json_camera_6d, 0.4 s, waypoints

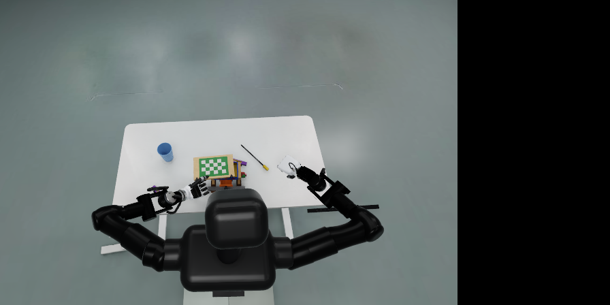R 279 107 1233, -14 55 82, -59 -71 38, 29, tips -45 122 184, -47 172 203, -49 123 148, -68 130 138, -88 137 128. L -102 119 1219, 64 -74 20, 1 27 96, 11, tips 36 116 189, 39 166 199, 43 125 148, 65 130 140, 85 134 133. Camera 1309, 0 -47 -88
{"right": {"position": [0.279, 0.107, 1.233], "rotation": [-0.794, 0.433, -0.426, -0.591, -0.713, 0.377], "gripper": 0.029, "thumb": [-0.045, 0.122, 0.184], "index": [-0.047, 0.172, 0.203], "middle": [-0.049, 0.123, 0.148], "ring": [-0.068, 0.130, 0.138], "little": [-0.088, 0.137, 0.128]}, "left": {"position": [-0.102, 0.119, 1.219], "rotation": [0.768, 0.614, -0.184, 0.012, 0.273, 0.962], "gripper": 0.011, "thumb": [0.036, 0.116, 0.189], "index": [0.039, 0.166, 0.199], "middle": [0.043, 0.125, 0.148], "ring": [0.065, 0.130, 0.140], "little": [0.085, 0.134, 0.133]}}

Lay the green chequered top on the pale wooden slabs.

{"right": {"position": [0.279, 0.107, 1.233], "rotation": [-0.794, 0.433, -0.426, -0.591, -0.713, 0.377], "gripper": 0.036, "thumb": [-0.045, 0.123, 0.184], "index": [-0.047, 0.171, 0.203], "middle": [-0.049, 0.123, 0.148], "ring": [-0.068, 0.130, 0.138], "little": [-0.088, 0.137, 0.128]}, "left": {"position": [-0.064, 0.130, 1.215], "rotation": [0.729, 0.660, -0.183, 0.014, 0.253, 0.967], "gripper": 0.000, "thumb": [0.036, 0.116, 0.189], "index": [0.039, 0.166, 0.199], "middle": [0.043, 0.125, 0.148], "ring": [0.065, 0.130, 0.140], "little": [0.085, 0.134, 0.133]}}
